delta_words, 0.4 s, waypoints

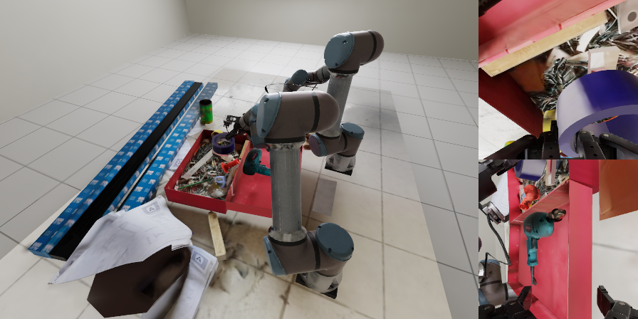R 237 734 1073, -22 55 -81, 21 84 51, 81. L -58 748 1034, -51 76 41, -62 0 -78, 19. Camera 872, 0 66 75, 100 0 0

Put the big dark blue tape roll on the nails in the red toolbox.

R right 0 open 1 L down 14 tipaway 0 close 19
